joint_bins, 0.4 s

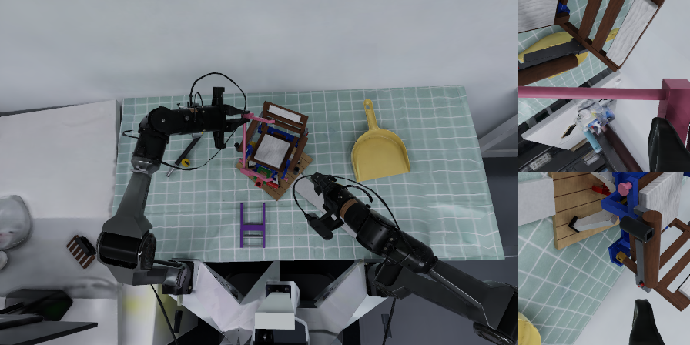R joints 55 54 -47 -28 44 -69, 220 -114 266, 65 37 -67, 40 58 71, 37. L joints -9 92 -89 -51 62 -69, 379 78 332, 35 -75 -56, 82 -5 58, 13. Camera 0 -11 1062, 30 6 -95, 1 -100 -6

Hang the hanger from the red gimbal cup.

144 129 128 94 129 109 92 114 150 106 102 122 88 0
